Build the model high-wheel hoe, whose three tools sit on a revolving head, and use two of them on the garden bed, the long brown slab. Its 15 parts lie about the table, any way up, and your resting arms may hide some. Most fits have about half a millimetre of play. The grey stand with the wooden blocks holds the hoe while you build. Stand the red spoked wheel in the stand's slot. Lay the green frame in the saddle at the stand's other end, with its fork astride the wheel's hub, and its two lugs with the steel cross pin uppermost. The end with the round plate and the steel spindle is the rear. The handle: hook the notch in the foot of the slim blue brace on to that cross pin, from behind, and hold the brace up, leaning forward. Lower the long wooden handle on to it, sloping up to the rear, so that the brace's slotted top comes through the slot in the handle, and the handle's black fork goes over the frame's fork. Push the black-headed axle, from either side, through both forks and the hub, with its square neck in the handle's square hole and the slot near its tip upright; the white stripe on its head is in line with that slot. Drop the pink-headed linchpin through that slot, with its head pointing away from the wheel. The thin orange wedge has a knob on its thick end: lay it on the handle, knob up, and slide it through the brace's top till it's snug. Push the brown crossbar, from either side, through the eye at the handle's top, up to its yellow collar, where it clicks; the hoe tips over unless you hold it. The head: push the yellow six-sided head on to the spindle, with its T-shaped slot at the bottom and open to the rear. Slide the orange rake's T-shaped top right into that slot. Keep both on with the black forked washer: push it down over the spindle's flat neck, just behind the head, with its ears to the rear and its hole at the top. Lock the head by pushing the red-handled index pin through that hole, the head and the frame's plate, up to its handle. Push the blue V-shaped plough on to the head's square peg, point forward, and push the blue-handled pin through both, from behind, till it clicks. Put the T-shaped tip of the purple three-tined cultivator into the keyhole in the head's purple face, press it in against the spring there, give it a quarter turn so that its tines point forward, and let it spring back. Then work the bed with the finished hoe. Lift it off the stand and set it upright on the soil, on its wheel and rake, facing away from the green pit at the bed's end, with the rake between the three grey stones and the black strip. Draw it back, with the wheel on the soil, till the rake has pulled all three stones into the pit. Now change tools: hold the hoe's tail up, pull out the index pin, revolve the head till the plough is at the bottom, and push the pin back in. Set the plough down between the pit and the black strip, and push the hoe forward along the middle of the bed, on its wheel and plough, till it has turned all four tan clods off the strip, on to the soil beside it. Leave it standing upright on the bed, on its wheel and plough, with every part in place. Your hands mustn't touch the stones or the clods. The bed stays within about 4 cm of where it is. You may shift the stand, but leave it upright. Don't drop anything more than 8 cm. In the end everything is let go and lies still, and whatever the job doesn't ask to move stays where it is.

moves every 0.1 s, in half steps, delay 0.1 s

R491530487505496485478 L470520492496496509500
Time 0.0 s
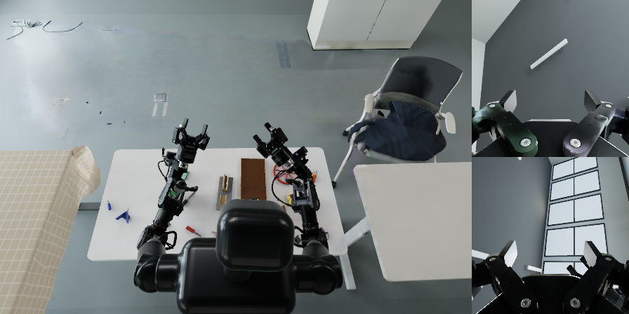C557 R524702420439467572541409492089e577752317 L468698426530439573428435475088e424752320

R479560474509494471478 L441538485491494518500
R474588467514492458485 L411554481488490525500
R468598460520490450500e551492478 L404558478488490530500
R469602458527488449500e549490481 L402562477487488531500
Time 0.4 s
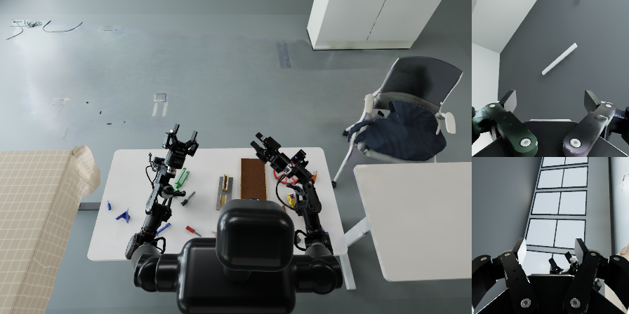C557 R519715414429476566518403484068e581752314 L455706423534448578438425477088e415752312

R468604456530486448500 L405562476486488529500
R471600459533486449500 L406562474486490529500
R471596459537484451500 L403560475487490531500
R472592462536482453500 L402560477485490531500
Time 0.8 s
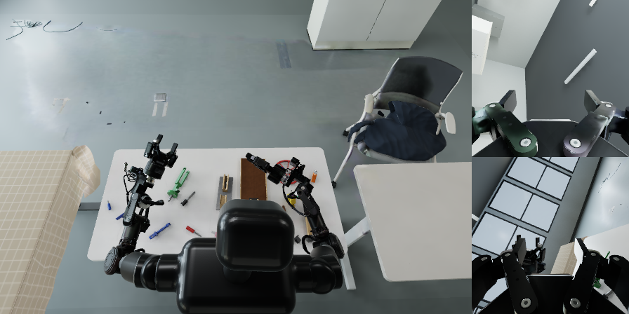C557 R512736404416491554483410459068e588750312 L436719418538463585458412481088e401747300

R473584465538480454500 L402564477485488531500
R473580465540476455500 L402564477486488529500
R475580465537474456500 L403562475486490529500
R475578468537472456500 L405558476488490530500
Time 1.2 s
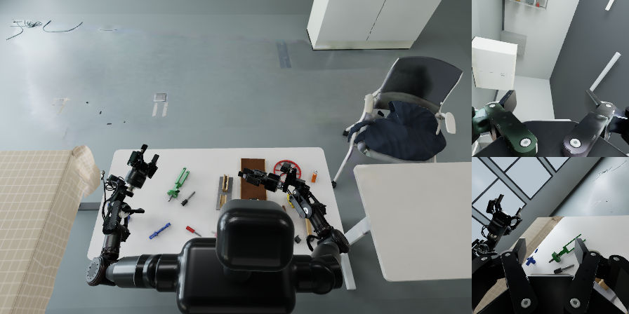C557 R505756395408508540465436432068e592745314 L416732413537480591479403488088e393740292

R475576468537470456500 L407556477489488528500
R475576468534470457500e507458541 L423546480490490522500
R477574469533468456500e504452546 L438536486491494518500
R480576468530464452500 L456526490493496514500
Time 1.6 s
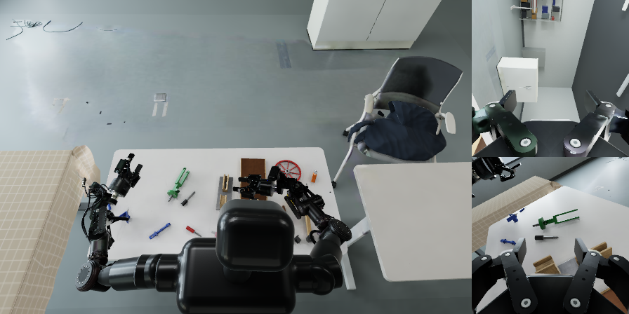C557 R500774388408530524467468411068e592739322 L399743409534494594497400495088e389735288

R479572470527464453500 L466520492495496511500
R479558474521470461500 L482510496
R481546480516474468500e476462540 L494502499
R487536485510480474500e478460536
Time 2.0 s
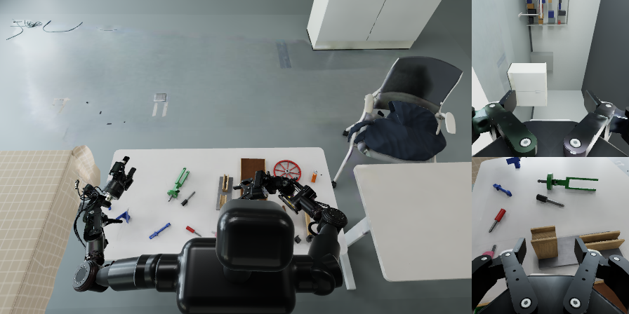C557 R497789381417555510483493402068e589732330 L393747408532499595503400498088e388733287

R493526492510484480500
R495512496505492489500
R498502499
hold
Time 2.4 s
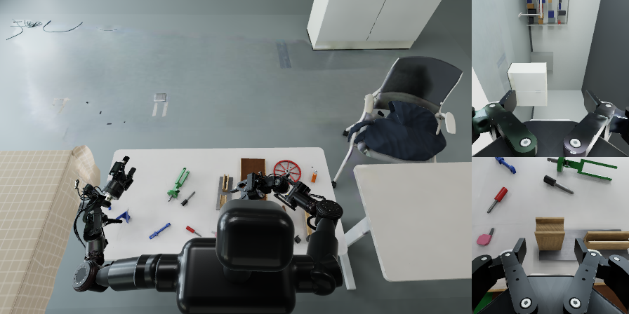C557 R496794379423564506492499400068e585728334 L393747408532499595503400498088e388733287

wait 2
R484512501
R470522501
R479516498
R485516499e484490510
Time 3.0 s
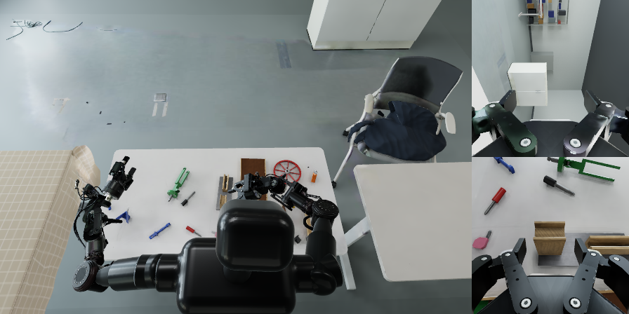C557 R492796379423564506492499400068e582729335 L393747408532499595503400498088e388733287

R484518501e481486515
R485516504
R492508503
R491504500
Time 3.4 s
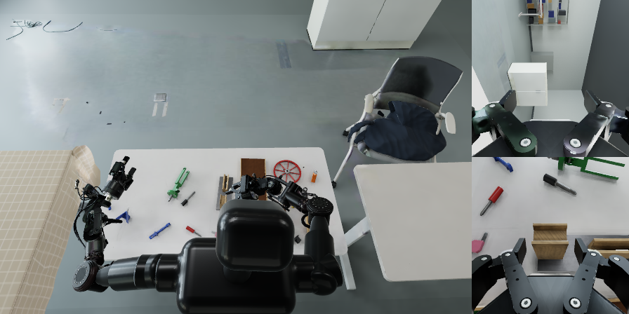C557 R489799379423564506492499400068e578728337 L393747408532499595503400498088e388733287

R488508501
R488510501e485490508
R489510499e487488509
R492510503
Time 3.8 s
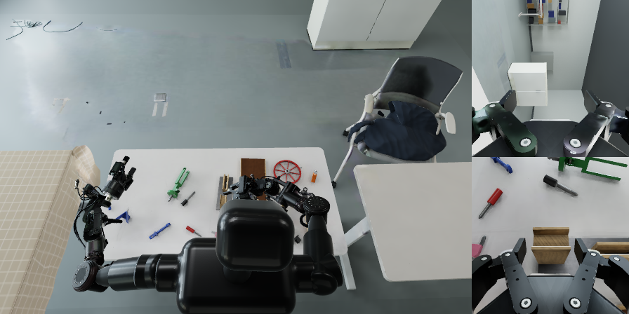C557 R487801379423564505492499400068e576728338 L393747408532499595503400498088e388733287

R493504501
hold
hold
hold
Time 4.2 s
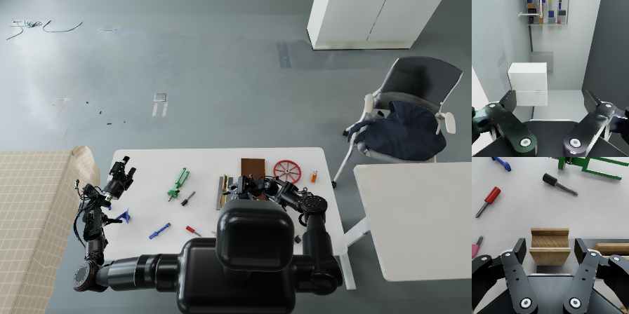C557 R486802380423564506492499400068e574727338 L393747408532499595503400498088e388733287

R500500500499502502460
R500500500499502502460
R500500500500500500460
R500500500500500500460
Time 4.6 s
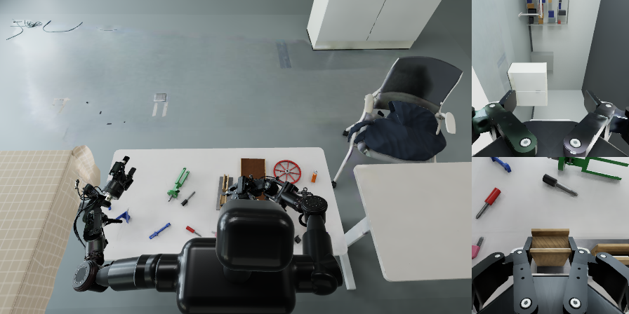C557 R486802380423564506492499400047e574727338 L393747408532499595503400498088e388733287

R500500500500500500460
R500500500500500500460
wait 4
R496500505500508500490
R489500508500514500490
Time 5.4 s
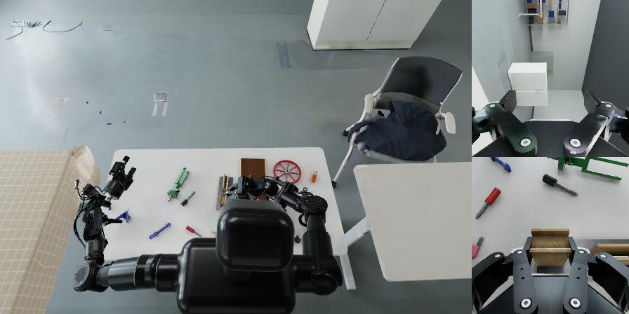C557 R486802380423564507491499400047e574728338 L393747408532499595503400498088e388733287

R485500508499518502490
R484500510499522502490
R484500510500522500490
R484500510500520500490
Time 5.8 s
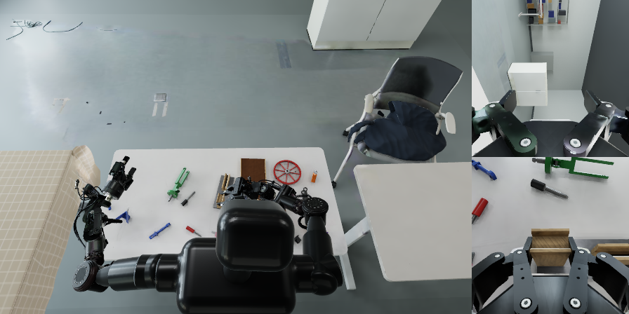C557 R482802382425564517477499403048e575729337 L393747408532499595503400498088e388733287

R488500506500512500490
R489500504499512502490
R488500506499514502490
R492500503500510500490
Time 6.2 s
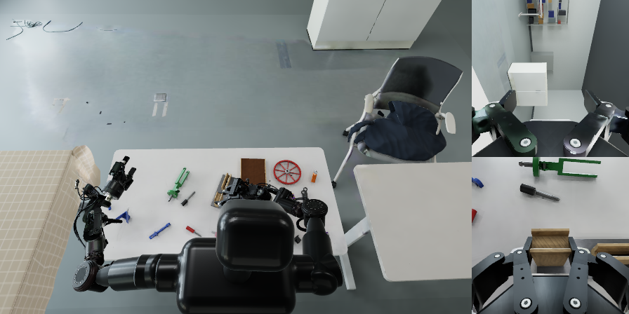C557 R480802384427563525467500406048e575731336 L393747408532499595503400498088e388733287

R492500503500508500490
R489500504500512500490
R489500504499512502490
R490500502499510502490
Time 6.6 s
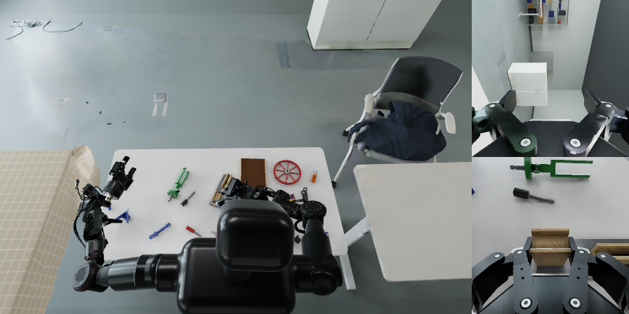C557 R478802385429564531460500409048e574733336 L393747408532499595503400498088e388733287

R495500502497506501490e494496504
Re497492505
hold
hold
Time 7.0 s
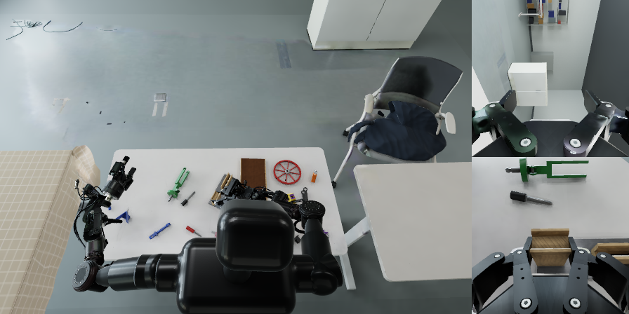C557 R477802386430563533456499410048e573733336 L393747408532499595503400498088e388733287

R498500499500500500516
R498500499500500500516
R498500499500500500513
hold
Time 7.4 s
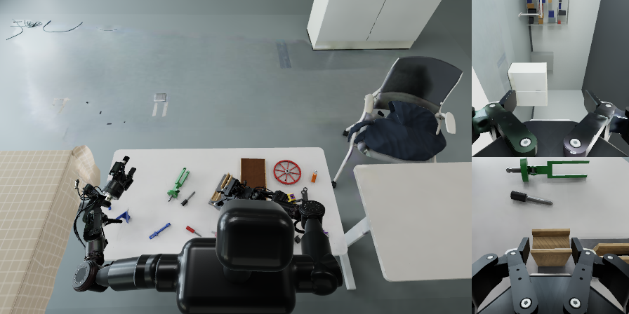C557 R477802385430563533456499410060e573733336 L393747408532499595503400498088e388733287

hold
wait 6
R520484492
R537468483
R560466496500508500500
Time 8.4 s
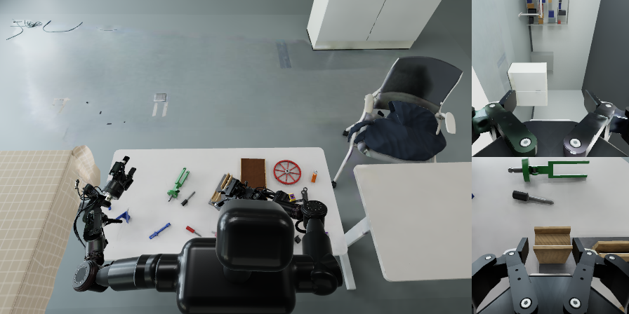C557 R479800384430564533456499410061e576732335 L393747408532499595503400498088e388733287

R573472506500514500500
R587496527498524499500
R593514543496532498500
R595520551496534498500
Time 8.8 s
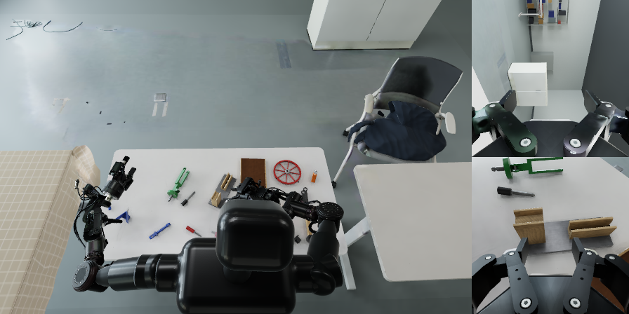C557 R495796388436564542445499417061e588729332 L393747408532499595503400498088e388733287

R594518550496534498500
R597518552497536496500
R598518550496536498500
R596518549498534499500
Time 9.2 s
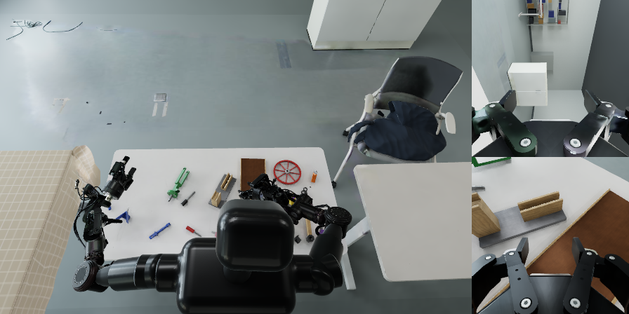C557 R514799399449566555426498433061e593730328 L393747408532499595503400498088e388733287

R597518552499534497500
R597520552496536498500
R597518552496536498500
R596518549497534496500
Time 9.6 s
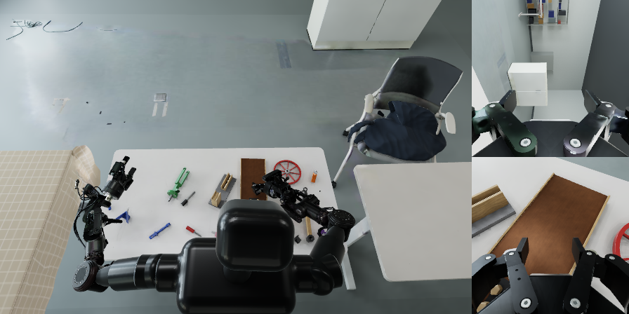C557 R534803410465568565411498454061e595731326 L393747408532499595503400498088e388733287

R593516547498534499500
R575514538498528499500
R560512531498522499500
R542508523498516499500
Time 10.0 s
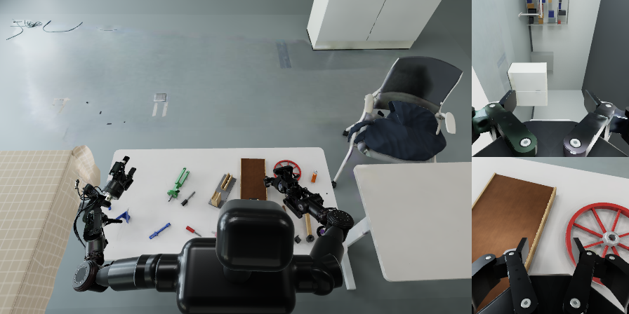C557 R552806420481570569403499475061e594732326 L393747408532499595503400498088e388733287

R533504518500512500500
R515502510
R505500504
hold
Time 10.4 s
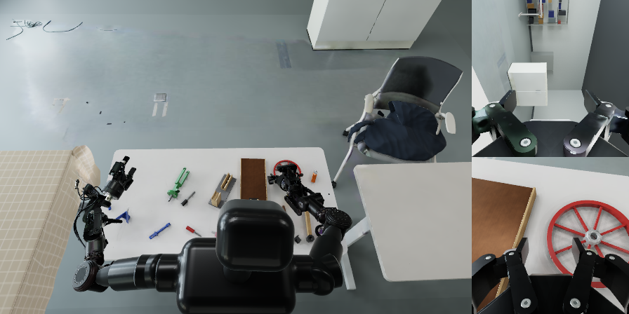C557 R557808423486570570402499482061e593732327 L393747408532499595503400498088e388733287

hold
hold
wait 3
R497512510500500500465
R497520516500500500465
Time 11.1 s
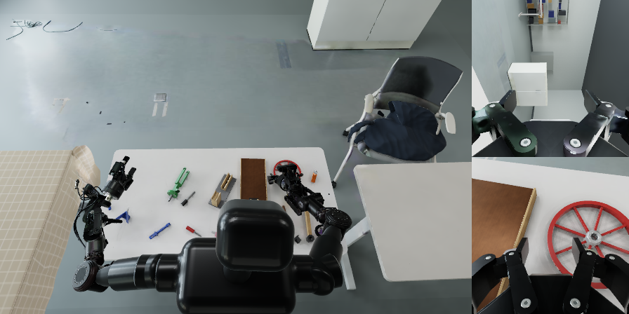C557 R557808423486570570402499482056e592733327 L393747408532499595503400498088e388733287

R499522515499500497476
R502514510499500497493
R498510508
R500512509
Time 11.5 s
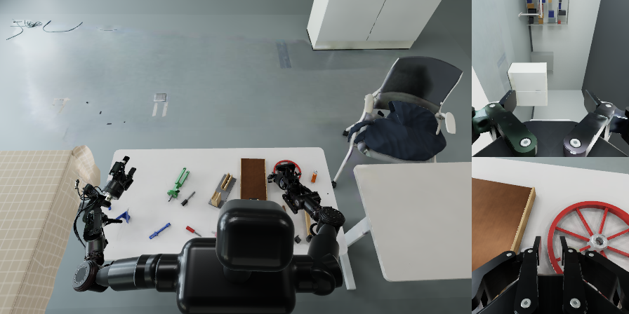C557 R556811426486570570402499482027e587734329 L393747408532499595503400498088e388733287

R498512508
R501512507
R498512508
R500512509
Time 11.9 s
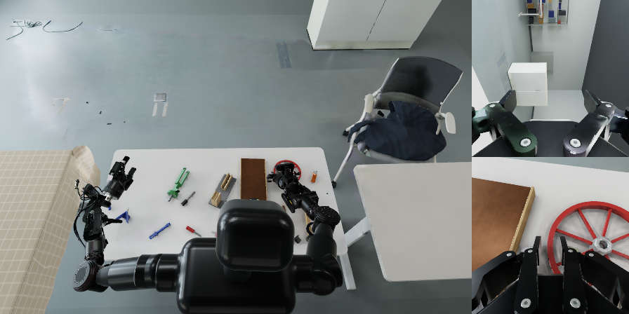C557 R556814428486570570402499482027e584735331 L393747408532499595503400498088e388733287

R500506504
hold
hold
hold
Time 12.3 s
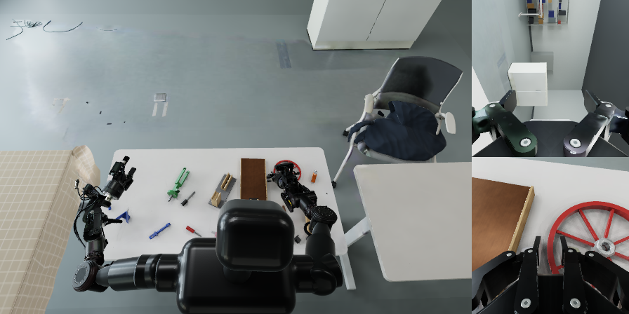C557 R556815429486570570402499482027e582735331 L393747408532499595503400498088e388733287

hold
R502502501500500500474
R502502501500500500474
R500500500500500500486
R498500499500500500492
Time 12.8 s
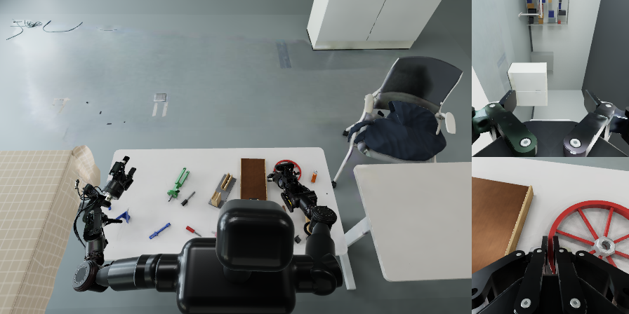C557 R556815429486570570402499482009e582735331 L393747408532499595503400498088e388733287

R498500499500500500492
R500500500500500500492
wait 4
R500472500
R500444500
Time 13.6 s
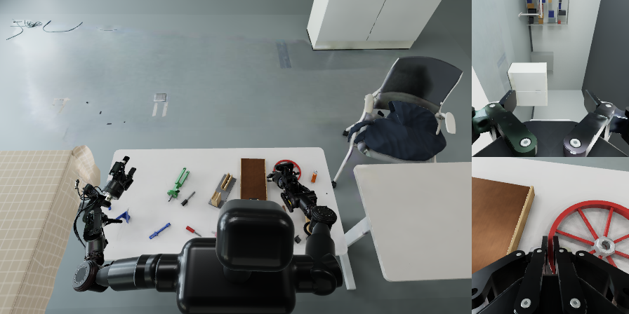C557 R556814429486570570402499482009e582735331 L393747408532499595503400498088e388733287

R477420502495514520492
R453414502489526537492
R437414503488532548492
R435420502486536551492
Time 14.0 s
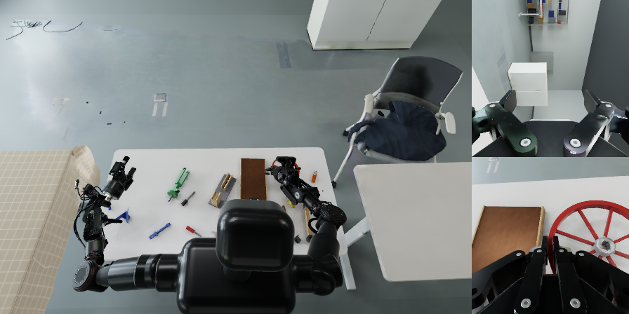C557 R550799428483572568402481496009e588731331 L393747408532499595503400498088e388733287

R432430498484536552492
R428436498483536554492
R428440501484538552492
R431444500484538552492
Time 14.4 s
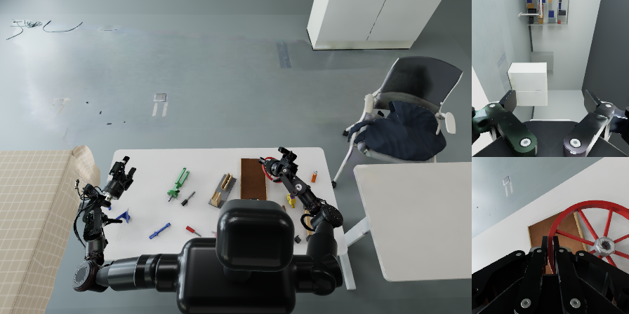C557 R536784428474572564420446527009e585732332 L393747408532499595503400498088e388733287

R436450500485536548492
R441458503486536547492
R436466500483536549492
R430468497482536551492e477506507
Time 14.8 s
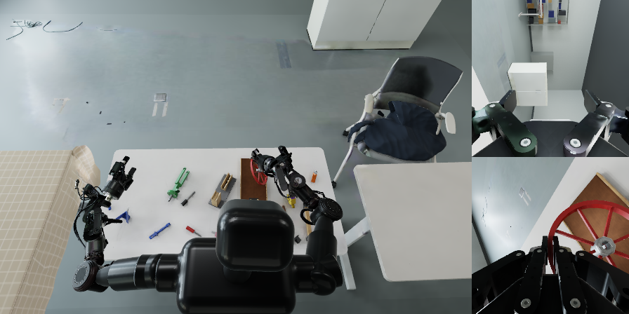C557 R522774429465568565457427554009e583727336 L393747408532499595503400498088e388733287

R432472498484538552492
R432476498484538552492
R432488494484536552492
R433494496484536552492e461528492
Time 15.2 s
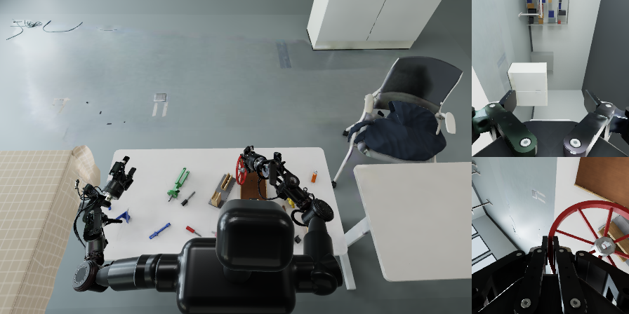C557 R509769429459561568504427568009e576731336 L393747408532499595503400498088e388733287

R447510494485528540492e470520494
R466522497490520524492
R483534498495510515492
R495542497497502505492
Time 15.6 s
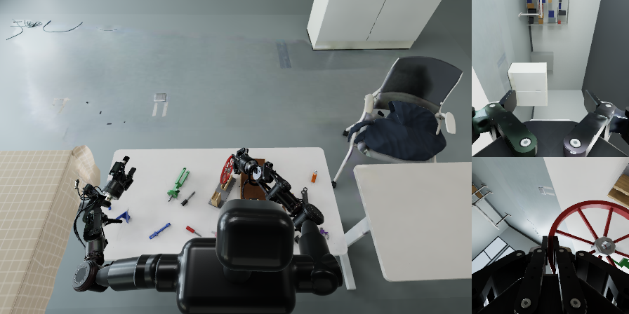C557 R500770429457556571534438570009e569736334 L393747408532499595503400498088e388733287

R503528499
R499510497e505496503
Re507494503
hold
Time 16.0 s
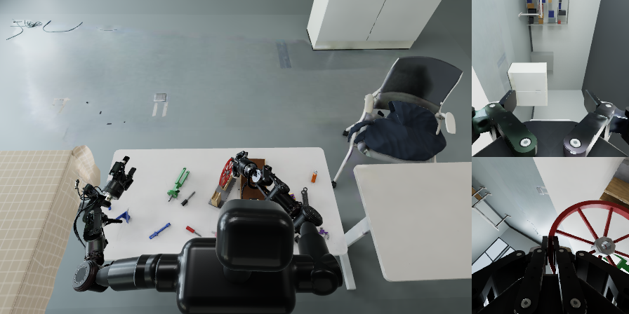C557 R500775429456556570536439571009e568738333 L393747408532499595503400498088e388733287

hold
hold
Re515478514
Re527452526
R505498504e524442529
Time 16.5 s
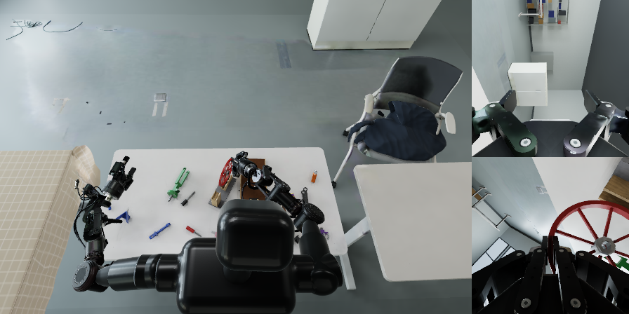C557 R499775429456556570537440571009e570735335 L393747408532499595503400498088e388733287

R503498504
R503498504
hold
hold
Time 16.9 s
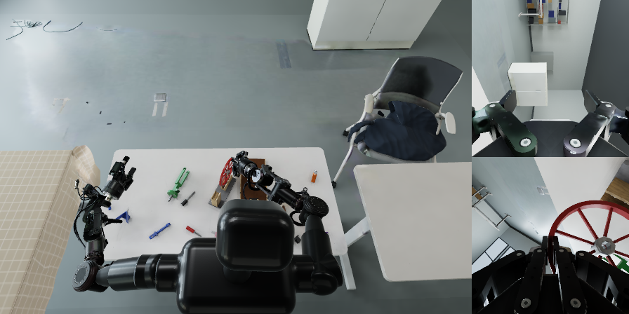C557 R500775429457556570535439571009e573729338 L393747408532499595503400498088e388733287

R498502499
R496506498498498504492
R496514498
R499524497
R497526496
R499526497
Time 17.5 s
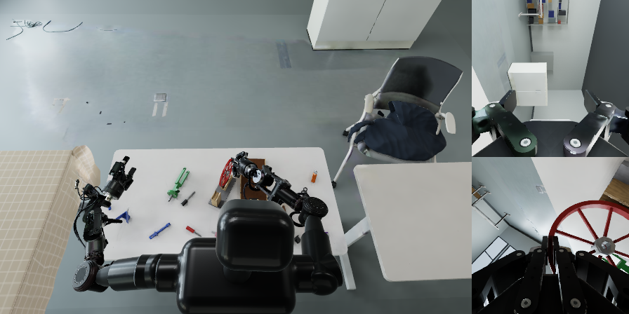C557 R499777429455556570536440571009e572729338 L393747408532499595503400498088e388733287

R499524497
R499520497e496496503
R499518497e496494503
R500512500
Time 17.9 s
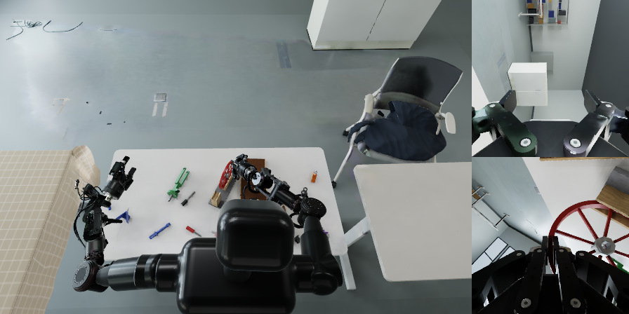C557 R499782429455556569536440572009e571730338 L393747408532499595503400498088e388733287

R500514500
R498518499
R499514497
R499506497
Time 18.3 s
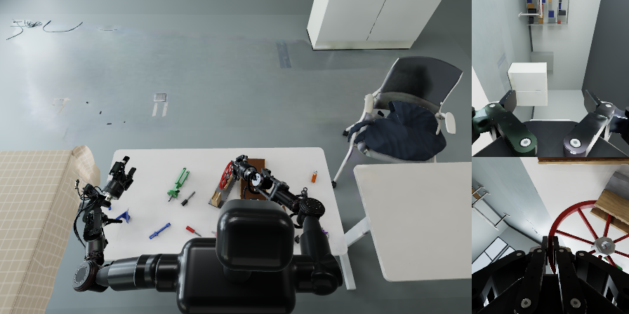C557 R499784429455556570536440571009e570730338 L393747408532499595503400498088e388733287

hold
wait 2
R499502497500500500514
R499502497500500500509
R500500500498500499506
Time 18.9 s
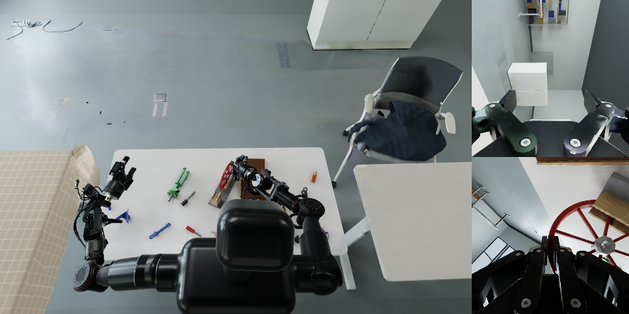C557 R499784429455556570536440571014e570731337 L393747408532499595503400498088e388733287

hold
hold
hold
hold
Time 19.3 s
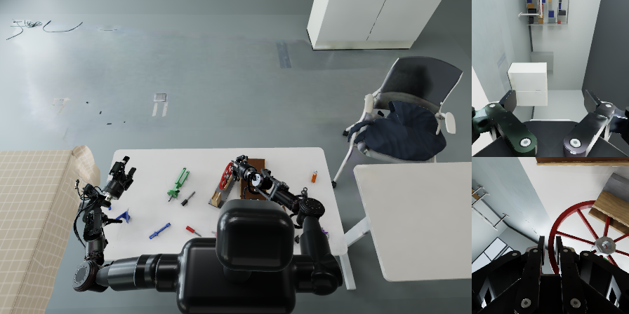C557 R499784429455557569535440572017e571731337 L393747408532499595503400498088e388733287

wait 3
R511486481 L510522494490496515481
R525470461 L520544487480492532481
R554468457503502499500 L530560479476492546488
R575472461505502498500 L535568477474492554500
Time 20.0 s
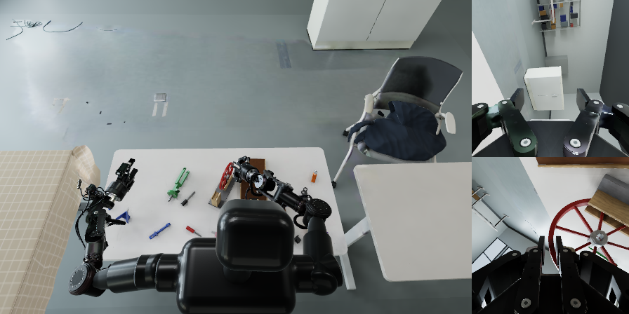C557 R503780424456557570535440572017e578730336 L395753406526513596520402508071e387731284

R596486471504502495500 L541572475478498560500
R607496481505504494500 L543572476481504562500
R612498483507506495500 L541574475488508561500
R611496482507504495500 L544572477494512559500
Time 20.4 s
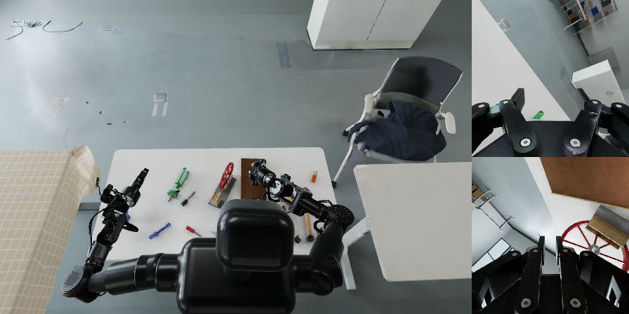C557 R523777419459555573535436568017e595727328 L401769401513536592561424521070e385727281

R611498482505504494500e566466454 L544576477499516557500
R612498483505504494500e560464454 L546574478503522557500
R612498483506504492500 L544578477508530553500
R613500482506506492500 L544576479511534550500
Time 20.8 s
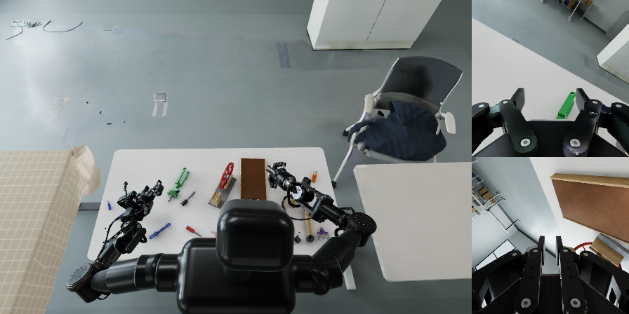C557 R546775416464553577534431564017e609721319 L409784397509539592591459509070e387731283

R606498483507504495500 L540580477516538545500
R604498483507504495500 L542576478519542538500
R588500489505504494500 L532570480515538529500
R571500490503504495500 L528556483514534522500
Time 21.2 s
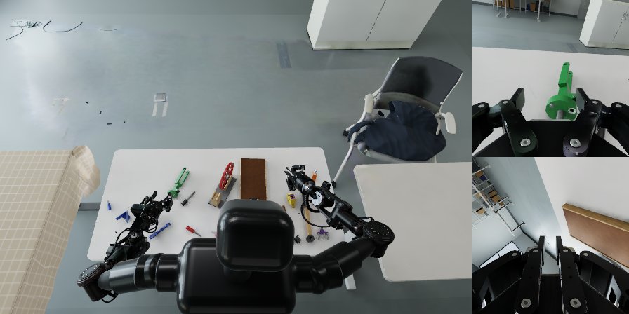C557 R567774413468551580533427559017e616716309 L417798393524532592597491478070e390737285

R553500492 L520540490511526514500
R541500493501502498500 L515532492506520510500
R522502495 L508516497505510504500
R508502497 L503506499
